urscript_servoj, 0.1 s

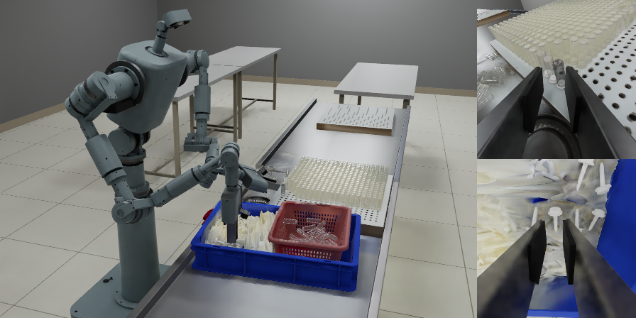R joints 152 -76 -103 -89 24 124 5, 456 -312 80, 1 0 -100, 18 -98 0, 17. L joints -122 -115 158 -62 60 118 -95, 473 130 94, 57 70 -44, 71 -68 -17, 24. Camera 973 -1678 889, -32 88 -34, 94 34 0
servoj([2.6551, -1.3221, -1.7964, -1.5583, 0.4110, 2.1643, 0.0802]) # right
rq_move(204) # right
servoj([-2.1350, -2.0118, 2.7619, -1.0861, 1.0520, 2.0517, -1.6541]) # left
rq_move(186) # left

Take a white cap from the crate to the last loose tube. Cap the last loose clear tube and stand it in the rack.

rq_move(203) # right
servoj([-2.1588, -1.9872, 2.7486, -1.2871, 0.9079, 2.1279, -1.2868]) # left
rq_move(185) # left
